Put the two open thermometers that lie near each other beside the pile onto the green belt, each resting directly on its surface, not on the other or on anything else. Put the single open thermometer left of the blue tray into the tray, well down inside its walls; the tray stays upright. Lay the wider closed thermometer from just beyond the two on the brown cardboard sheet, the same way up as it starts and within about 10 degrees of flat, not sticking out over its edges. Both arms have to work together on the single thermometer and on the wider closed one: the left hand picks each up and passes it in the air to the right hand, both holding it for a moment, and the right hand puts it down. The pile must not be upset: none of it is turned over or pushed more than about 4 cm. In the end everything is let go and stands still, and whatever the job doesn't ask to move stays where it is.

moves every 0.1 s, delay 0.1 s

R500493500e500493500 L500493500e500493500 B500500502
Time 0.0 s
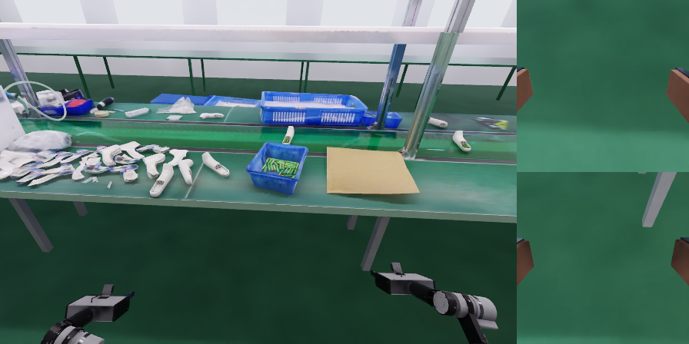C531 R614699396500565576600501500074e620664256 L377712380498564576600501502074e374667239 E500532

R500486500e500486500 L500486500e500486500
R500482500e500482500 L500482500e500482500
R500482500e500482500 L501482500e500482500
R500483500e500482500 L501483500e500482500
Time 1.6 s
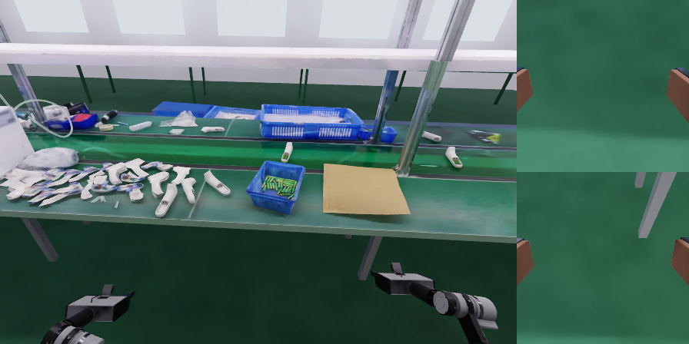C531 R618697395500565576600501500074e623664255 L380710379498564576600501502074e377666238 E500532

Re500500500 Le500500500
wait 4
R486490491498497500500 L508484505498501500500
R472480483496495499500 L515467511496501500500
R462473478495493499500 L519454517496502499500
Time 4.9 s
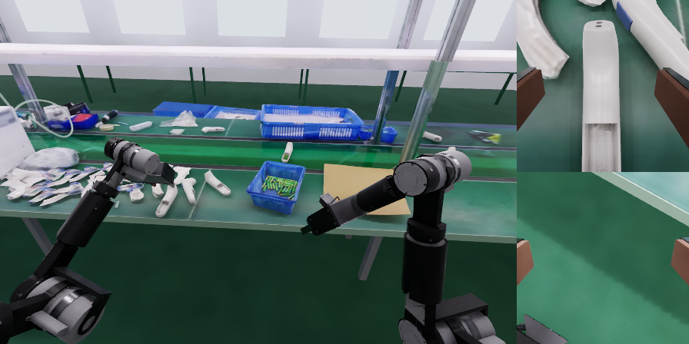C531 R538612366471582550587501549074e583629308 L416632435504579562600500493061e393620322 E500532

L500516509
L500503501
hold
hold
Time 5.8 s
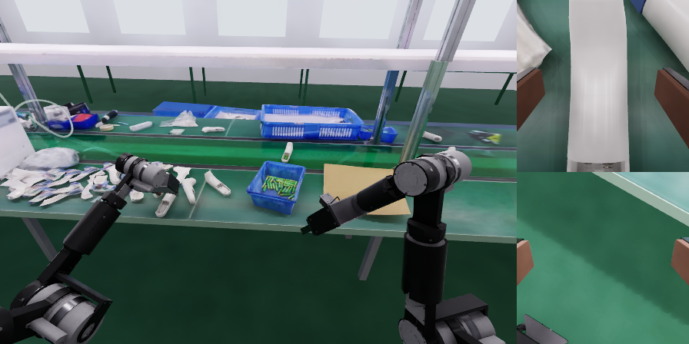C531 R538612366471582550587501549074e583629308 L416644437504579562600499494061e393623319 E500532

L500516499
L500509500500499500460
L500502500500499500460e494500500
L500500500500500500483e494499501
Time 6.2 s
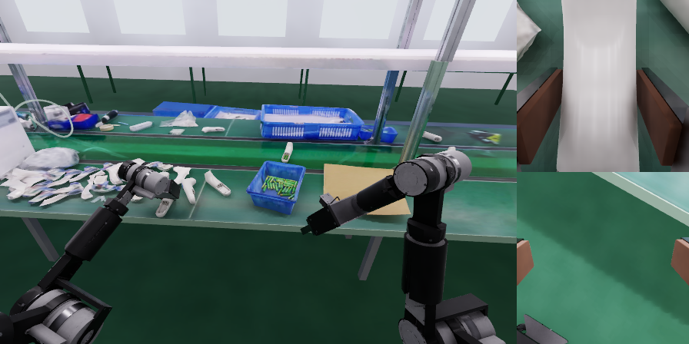C531 R538612366471582550587501549074e583629308 L416648437504579562600499495035e393625318 E500532

L499500500500500500487
L500500500500500500487
L500500500500500500487
L500488500
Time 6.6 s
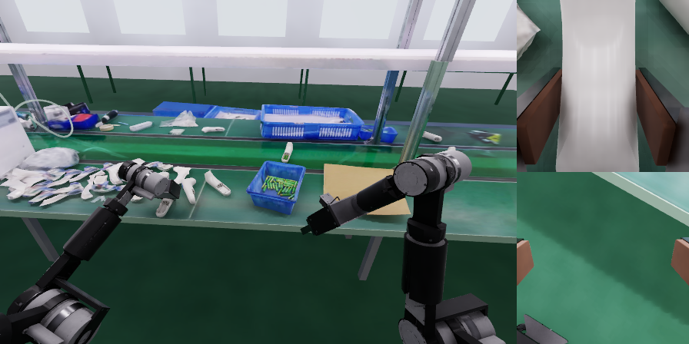C531 R538612366471582550587501549074e583629308 L416648437504579562600499495035e392624319 E500532

L500477500
L500468501
L500464500
L501466501
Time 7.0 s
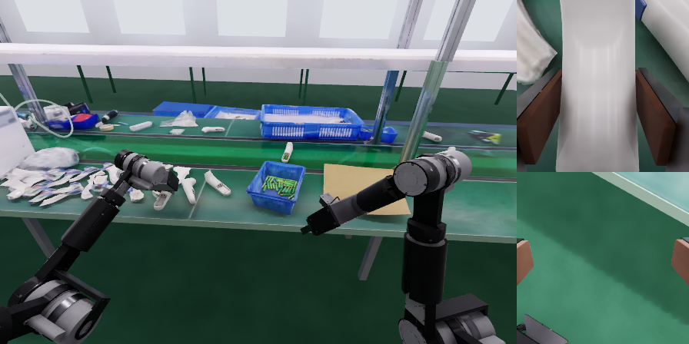C531 R538612366471582550587501549074e583629308 L416636437504579561600499495035e392620321 E500532

L501471501
L500484500
L500496501
hold
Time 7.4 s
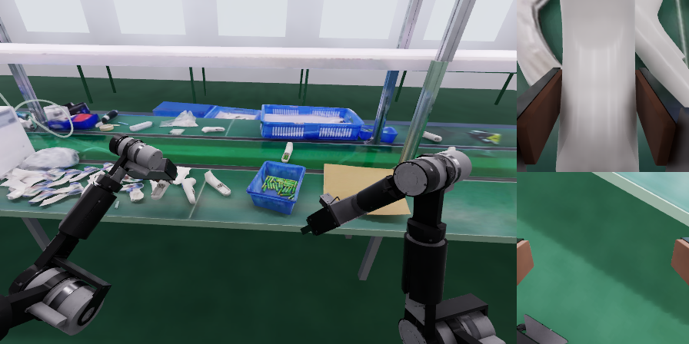C531 R538612366471582550587501549074e583629309 L416628437504579562600499495035e393616324 E500532

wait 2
B505501499
B510502499
B514503499
B518504499
B519505499
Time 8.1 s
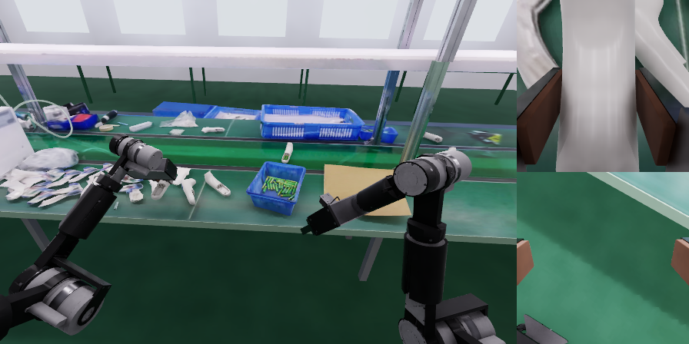C532 R536615367472582550588501548074e579632309 L415631440505579562600499493035e390618328 E500532

B520505499
B520505499
B520505498
B520505498
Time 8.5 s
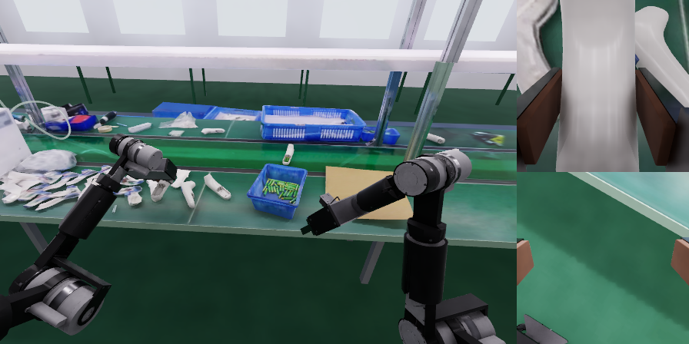C531 R537611370471582550587501549074e582628313 L416627441504579562600499495035e392614328 E500532

B520505498
B520505498
B520506498
B520506498
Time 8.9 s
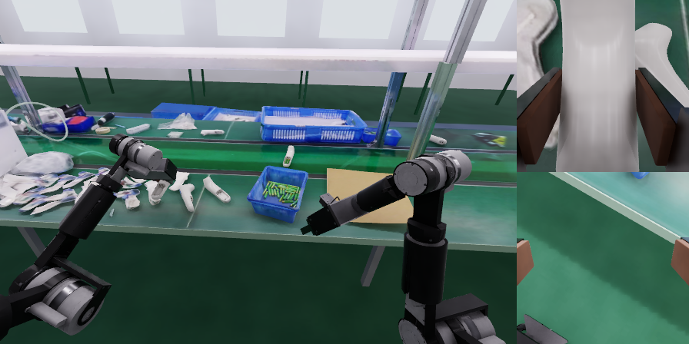C532 R538611368471582550587501549074e583628310 L416628439504579562600499495035e393615326 E500532

B520506498
B520506498
B520505498
B520505498
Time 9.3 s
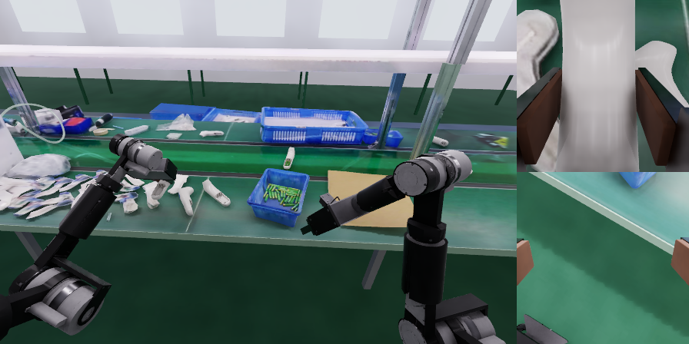C532 R537613368471582550587501549074e582630310 L416629440504579562600499494035e392616327 E500532

B520505498
B520505498
B520505498
B520506498
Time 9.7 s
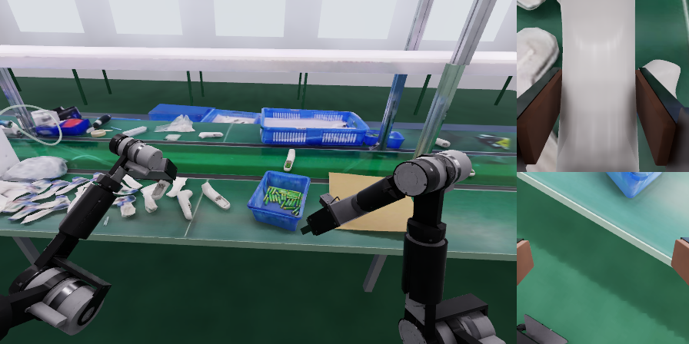C531 R538609368471582550587501549074e582626311 L417625441504579562600499494035e392613327 E500532

B520506498
B520506498
B520505499
B520505499
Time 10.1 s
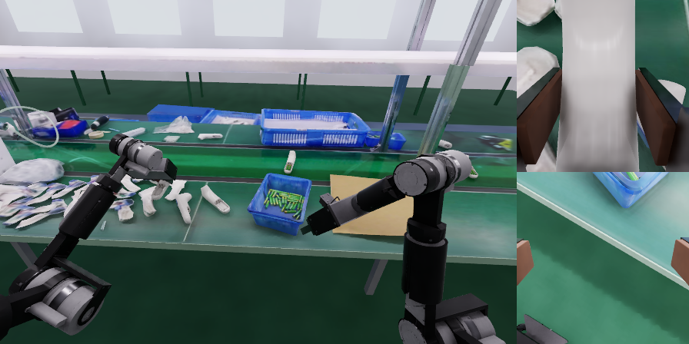C531 R539611368470582549586501551074e585628311 L416628438503579562600499496035e394615324 E500532

B520505498
B520505498
B520506498
B520506498
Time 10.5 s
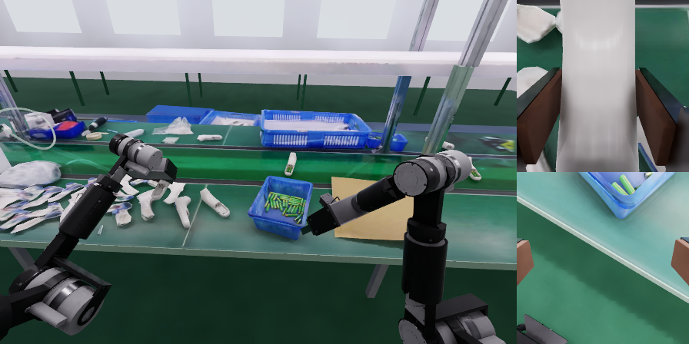C532 R539611369471582550587501549074e584628312 L417627440504579562600499495035e394615327 E500532

B520506498
B520505498
B520505498
B520505498
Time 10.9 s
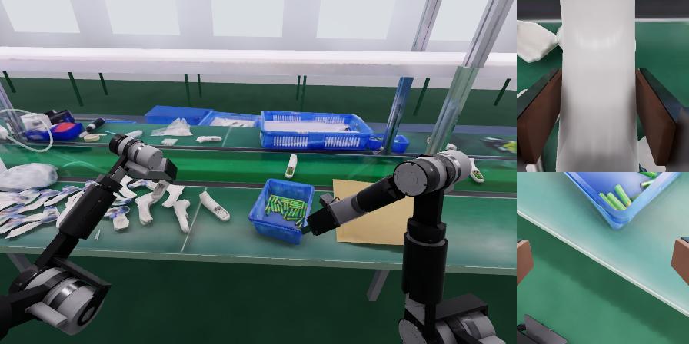C531 R535616368471582550587501549074e580633310 L414633439504579562600499495035e390620326 E500532

B520505498
B520506498
B520506498
B519506498
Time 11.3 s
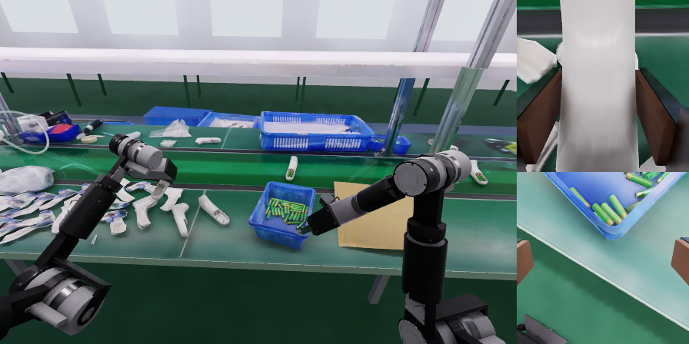C531 R541614367472582550588501548074e585631308 L421630440505579562600499493035e395617327 E500532

B519505498
B520505499
B520505499
B520505498
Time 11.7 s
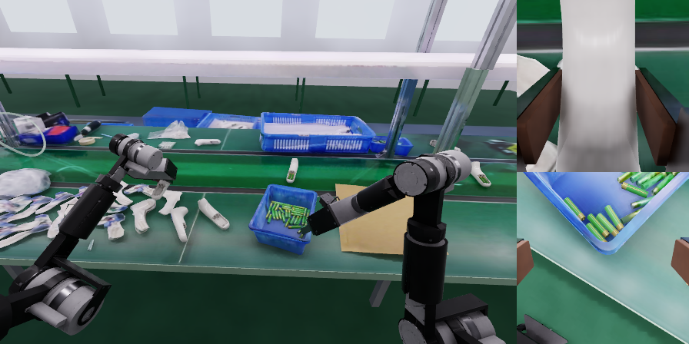C532 R537613369471582550587501549074e582630311 L416629441504579562600499494035e392616328 E500532

B520506498
B520506498
B520506498
B520505498
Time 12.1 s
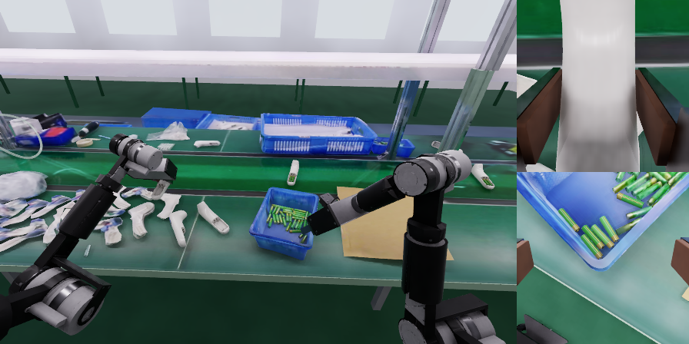C532 R539610364472582550587501549074e584627305 L419626436504579562600499494035e394614323 E500532

B520505498
B520505498
B520505498
B520506498
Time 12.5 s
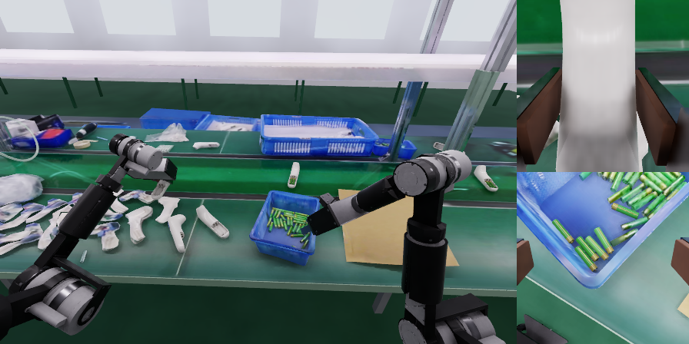C532 R539613368472582550588501548074e584630310 L419630441505579562600499493035e394617328 E500532

B520506498
B520506498
B520505498
B520505498
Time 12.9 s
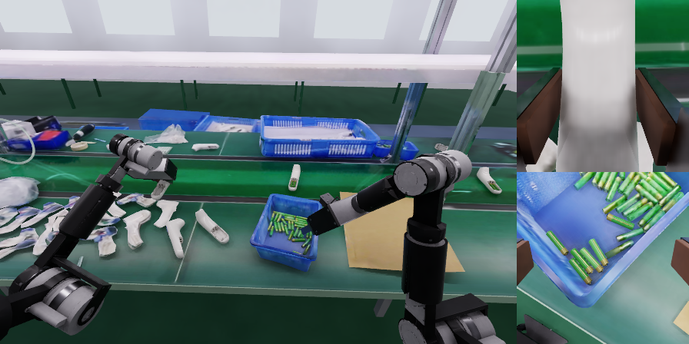C531 R538612369471582550587501549074e583629312 L417628441504579562600499495035e393615328 E500532

B520505498
B520505498
B520506498
B520506499
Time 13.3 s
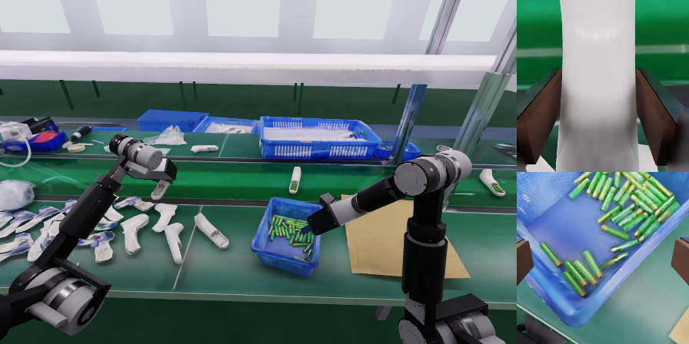C532 R534613368471582550587501549074e579630310 L413629440504579562600499494035e389616327 E500532

B520506499
B520506498
B520505498
B519505498
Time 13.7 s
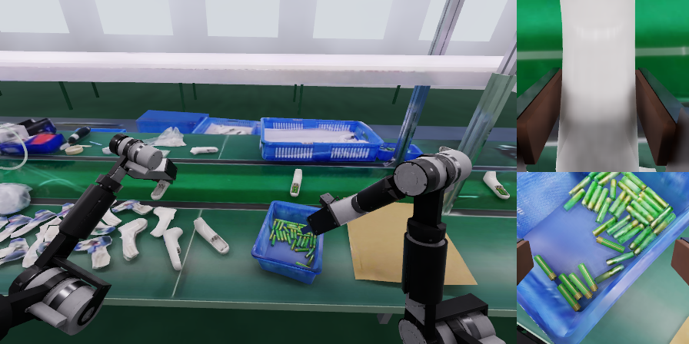C531 R537612369472582550588501548074e582629311 L417629442505579562600499494035e392616329 E500532

B519505498
B519505498
B520505498
B515505499
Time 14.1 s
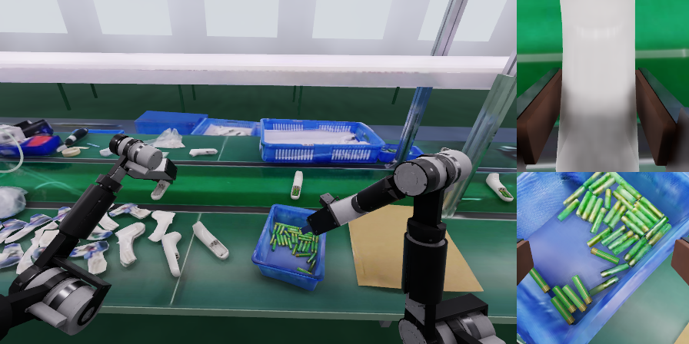C532 R537612367471582550587501550074e582629309 L416629438504579562600499495035e392616325 E500532

B510504499
B506503499
hold
hold
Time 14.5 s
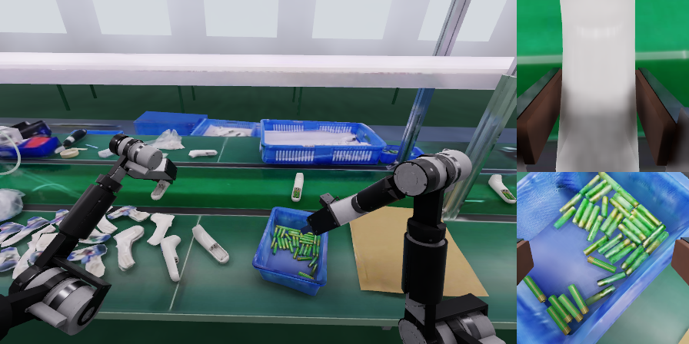C531 R537612367472582550587501549074e581629309 L416629439504579562600499494035e391615327 E500532

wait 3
L493505513
L485510527500498501490
L481516534500497501490
L481522539500497500490
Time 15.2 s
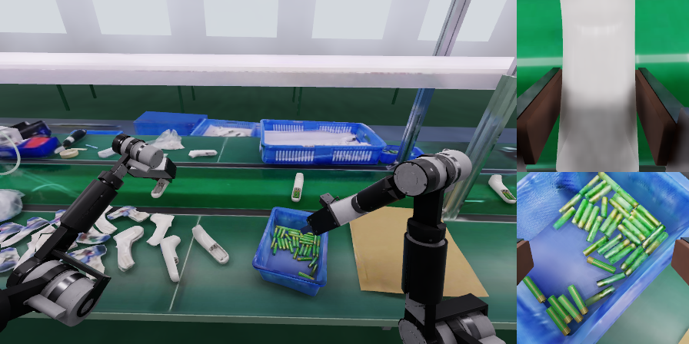C531 R537612367472582550587501549074e581629309 L411634449503578562600500496035e391610329 E500532

L489527532
L496531524
L498524515
L499516508
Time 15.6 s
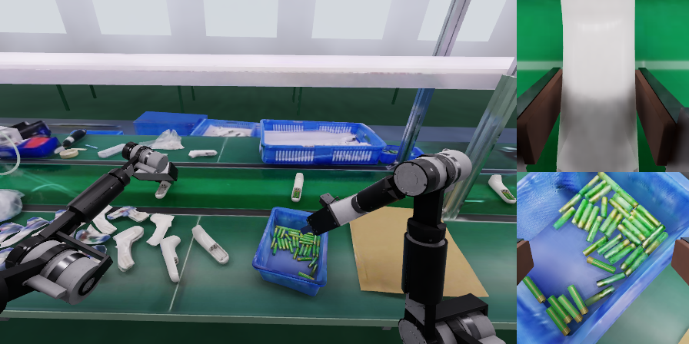C531 R537612367472582550587501549074e581629309 L408646461502578562600500498035e392602333 E500532

L500508504499500501525
L500502501499500501525
L500499500500500500510
hold
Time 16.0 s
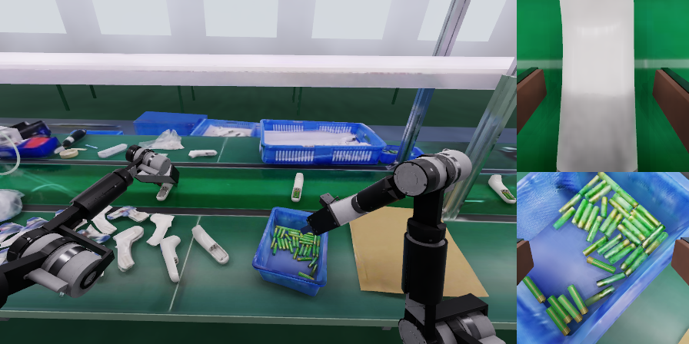C531 R537612367472582550587501549074e581629309 L408647462501579562600500498059e393600333 E500532

hold
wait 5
L500486492
L500471484
L501464477
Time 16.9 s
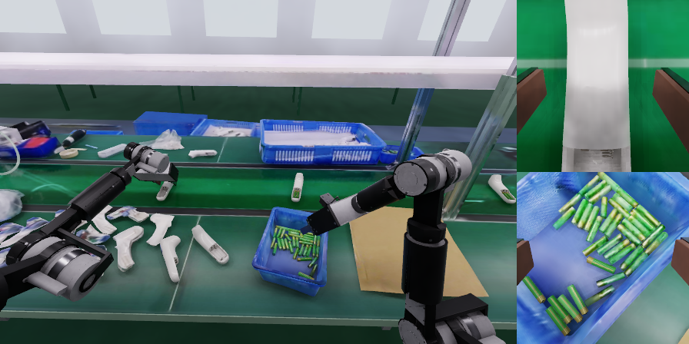C531 R537612367472582550587501549074e581629309 L408639456501579561600500498059e392604331 E500532

L502459472501499500500
L508470462501495500500
L515484455500492499500
L519495452500491499500
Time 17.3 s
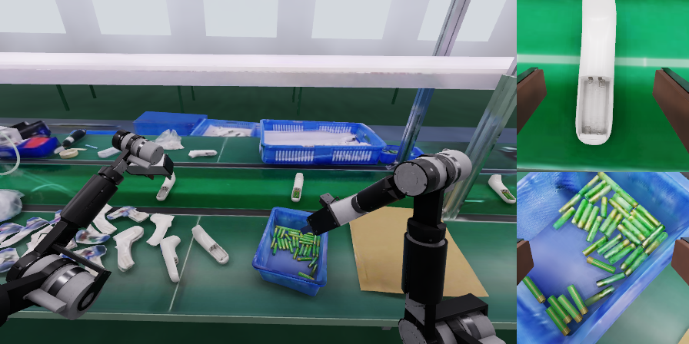C531 R537612367472582550587501549074e581629309 L411628441497579561600500505059e392613327 E500532

L521500451501491500500
L522504452500491500500e512527483
L521505452500490500500e510522484
L521503451501490500500
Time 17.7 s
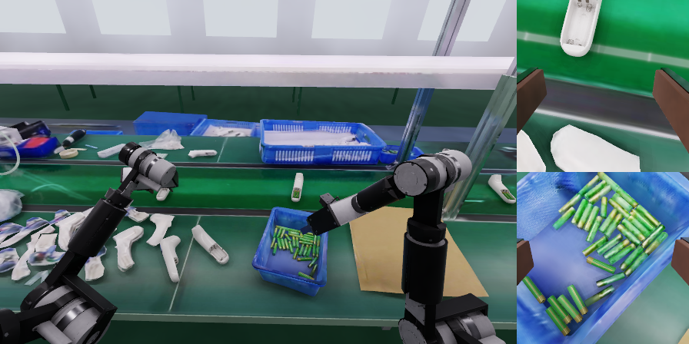C531 R537612367472582550587501549074e581629309 L419629420487579560598500521059e399625319 E500532

L521502450500490500500
L521502450500490500500
L522503451500490499500e512512488
L522503451500490499500e509509491
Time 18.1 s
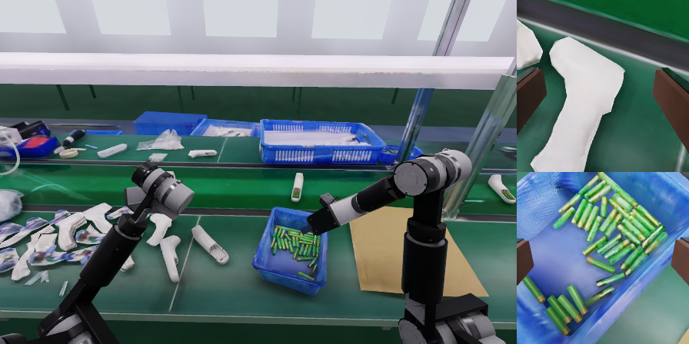C531 R537612367472582550587501549074e581629309 L428630397478579557593500537059e408633312 E500532

L520502452500490500500
L520505453500491500500
L519507453500492500500
L513514463500495500500e500511489
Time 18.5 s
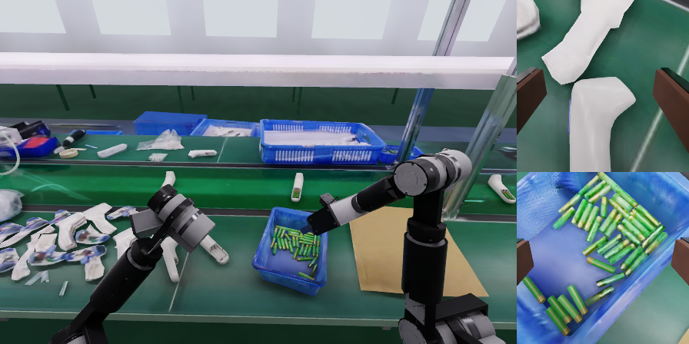C531 R537612367472582550587501549074e581629309 L436633374469579553586500550059e413638306 E500532

L507521472500498500500e488513490
L501512485
L500503497
hold
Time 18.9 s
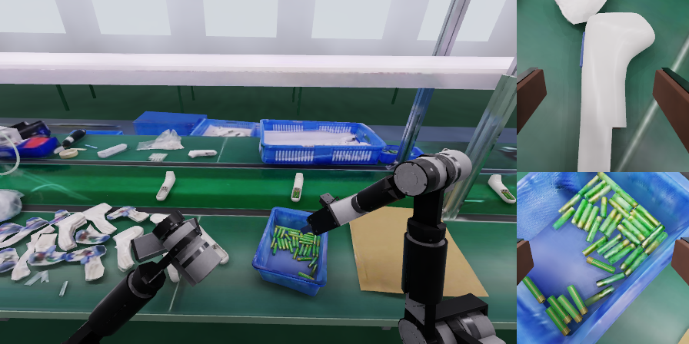C531 R537612367472582550587501549074e581629309 L437637369468579553586500551059e412641303 E500532

hold
L500509502
L501518503
L500519501
L500517500
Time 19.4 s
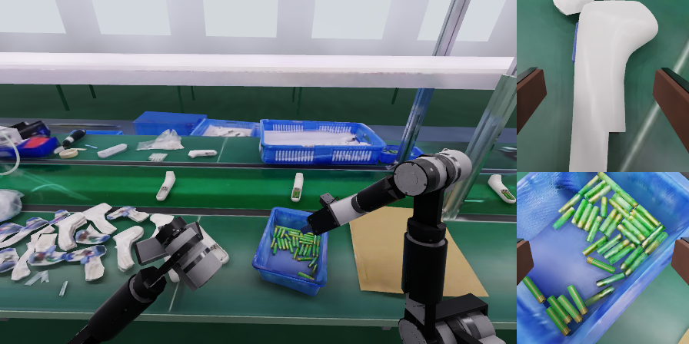C531 R537612367472582550587501549074e581629309 L437644370468579553586500551059e410643301 E500532

L500516500
L499515500e490505497
L500509500500499500461e492502500
L500502500500499500461
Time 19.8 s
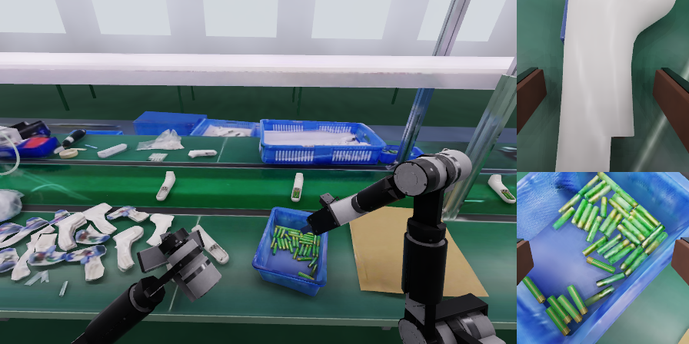C531 R537612367472582550587501549074e581629309 L437649370468579553585500552037e408645299 E500532

L500499500500500500483
L500499500500500500486
L500500500500500500486
L500500500501500500486
L500486500
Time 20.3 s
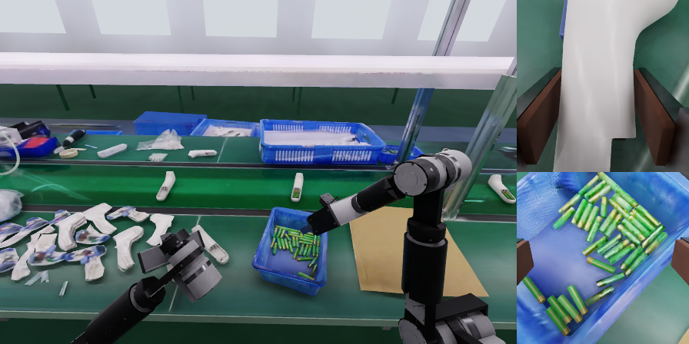C531 R537612367472582550587501549074e581629309 L437648370468578553585500552035e408644300 E500532

L500472500
L501467501
L501468501
L500482501
